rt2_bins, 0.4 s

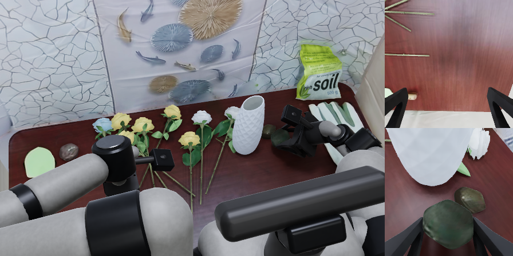R 423 -258 54, 46 55 -69, 82 -56 10, 52. L 302 181 224, -1 1 -100, -100 2 1, 89. Camera -166 165 1138, 53 -15 -83, -28 -96 0

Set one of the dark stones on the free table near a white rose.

0 56 178 126 144 140 181 122 128 128 128 128 128 128 3
